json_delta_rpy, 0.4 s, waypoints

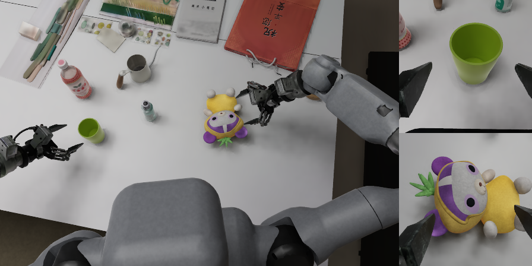R 425 -201 140, 2 63 -78, 96 22 20, 88. L 393 354 110, 51 -60 -61, -76 -64 -1, 88. Camera 22 -45 1159, 31 -1 -95, -7 -100 -1

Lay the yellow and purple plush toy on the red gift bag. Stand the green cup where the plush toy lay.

{"right": {"position": {"x": -9.6, "y": 32.0, "z": -17.4}, "rotation": {"roll": -2.0, "pitch": -0.1, "yaw": 4.0}}, "left": {"position": {"x": 11.9, "y": -19.2, "z": -27.2}, "rotation": {"roll": 0.1, "pitch": 0.1, "yaw": -0.1}}}
